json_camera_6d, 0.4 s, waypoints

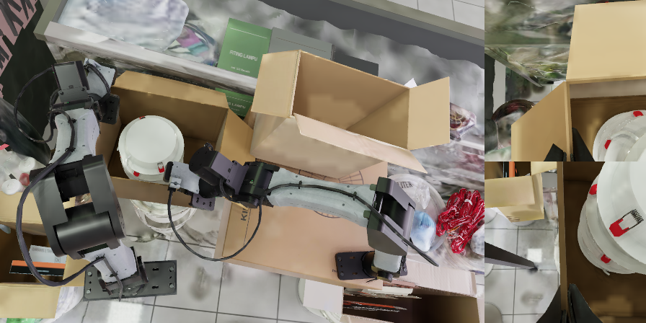R -145 67 835, -73 14 67, 11 -94 32, 3. L -347 -151 873, -9 -29 95, 97 21 15, 3. Camera 892, 18 -32 -93
{"right": {"position": [-0.145, 0.067, 0.835], "rotation": [-0.671, -0.306, -0.675, 0.110, -0.942, 0.318], "gripper": 0.003}, "left": {"position": [-0.347, -0.151, 0.873], "rotation": [0.245, -0.935, -0.257, 0.966, 0.211, 0.151], "gripper": 0.003}}

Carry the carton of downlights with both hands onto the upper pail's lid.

{"right": {"position": [-0.156, 0.059, 0.842], "rotation": [-0.560, -0.349, -0.751, 0.152, -0.935, 0.321], "gripper": 0.000}, "left": {"position": [-0.345, -0.170, 0.896], "rotation": [0.309, -0.877, -0.368, 0.951, 0.283, 0.126], "gripper": 0.000}}
